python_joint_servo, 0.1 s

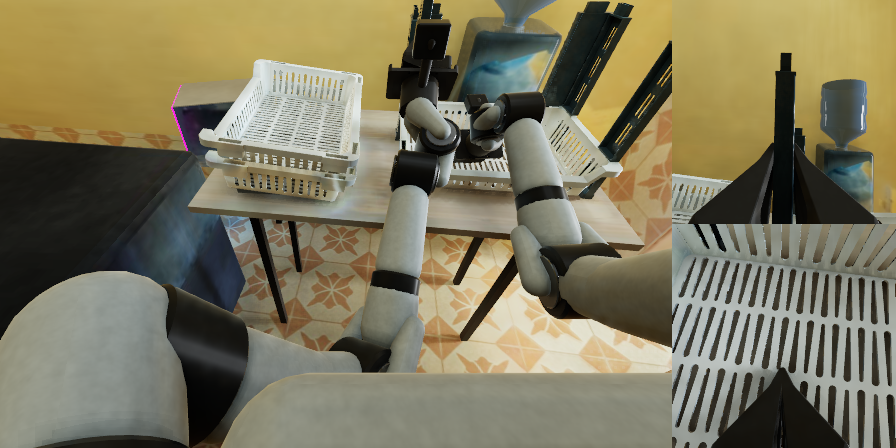R joints -28 6 5 -87 8 72 -4, 699 -248 21, 66 -1 -75, 1 -100 2, 0. L joints 11 -34 -33 -105 -36 -1 6, 624 -81 290, 86 -11 51, -14 -99 2, 14. Torso joints 440. Base. Camera 64 59 429, 70 1 -71, 0 -100 -1
right.servo_j([-0.493, 0.103, 0.090, -1.524, 0.140, 1.257, -0.068])
right.gripper.move(0.000)
left.servo_j([0.187, -0.587, -0.571, -1.830, -0.635, -0.013, 0.105])
left.gripper.move(0.014)
torso.move(0.440)
base.move(0.000, 0.000, 0.000)

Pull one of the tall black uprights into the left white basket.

right.servo_j([-0.500, 0.104, 0.086, -1.516, 0.140, 1.274, -0.070])
left.servo_j([0.154, -0.594, -0.581, -1.851, -0.628, 0.050, 0.102])
left.gripper.move(0.000)
